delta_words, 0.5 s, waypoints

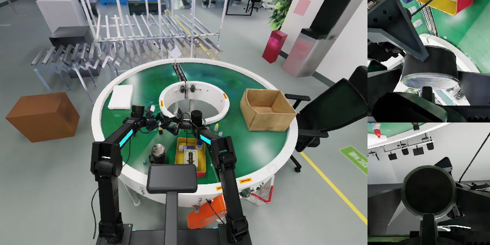R -80 682 650, -99 6 14, -15 -20 -97, 79. L -91 672 654, 74 45 50, -61 77 20, 82. Camera 870, 2 72 70, 100 -3 0

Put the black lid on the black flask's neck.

R left 2 up 1 near 3 tipnear 5 close 16 L left 31 up 17 near 22 tipleft 1 open 2
